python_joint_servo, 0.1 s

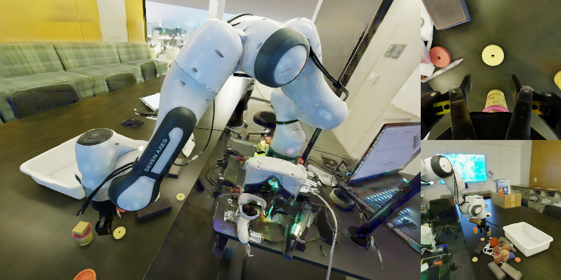R joints 51 48 -12 -103 14 154 2, 508 404 66, 7 1 -100, -48 88 -3, 58. Camera 183 647 634, 16 -83 -53, -95 -28 15
arm.servo_j([0.891, 0.844, -0.209, -1.800, 0.245, 2.689, 0.042])
arm.gripper.move(0.058)

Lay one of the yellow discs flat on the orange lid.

arm.servo_j([0.835, 0.831, -0.154, -1.807, 0.228, 2.645, -0.090])
